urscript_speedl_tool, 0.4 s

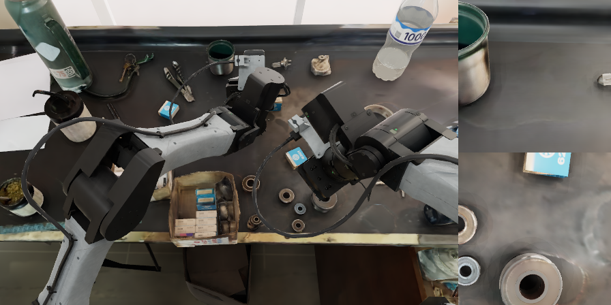R 159 552 274, -3 93 37, 81 -19 55, 64. L 31 597 532, 2 38 93, 100 -4 0, 47. Camera 708, -3 87 49, 100 3 0

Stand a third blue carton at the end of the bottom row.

speedl(in_tool([0.026, 0.006, 0.053, -0.02, -0.16, -0.55]), a=5) # right
rq_move(88) # right
speedl(in_tool([-0.008, -0.119, 0.013, 0.02, -0.33, 0.31]), a=5) # left
rq_move(100) # left
